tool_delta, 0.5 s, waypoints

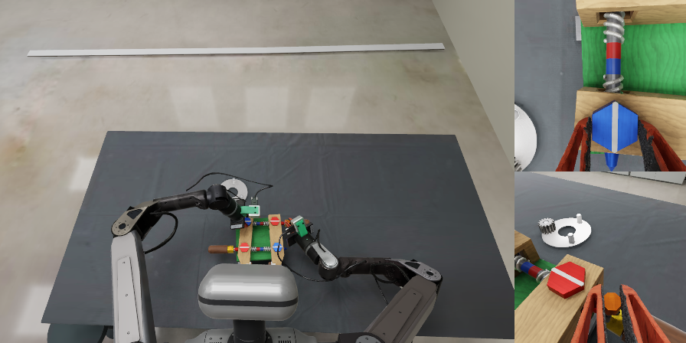R 103 1056 379, -47 36 80, 86 1 50, 12. L -63 1066 393, 34 94 0, -1 1 -100, 32. Camera 1212, -1 87 50, 100 2 0

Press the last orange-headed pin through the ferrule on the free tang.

R510503498499503498488 L500500500500500500468
